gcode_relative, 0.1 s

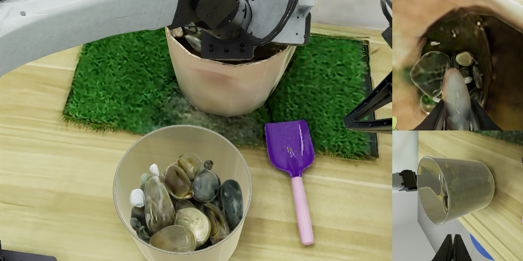R 188 -142 224, -13 80 -59, 18 -57 -80, 4. L 349 6 168, 54 -15 -83, -84 -9 -53, 21. Camera -125 1 740, 47 6 -88, 13 -99 0

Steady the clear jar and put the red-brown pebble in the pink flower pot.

T1 G91 G1 X0.0 Y0.0 Z0.0 A0.0 B0.0 C0.0 S3.9
T2 G91 G1 X1.7 Y0.2 Z-1.0 A-0.1 B0.0 C0.2 S14.8
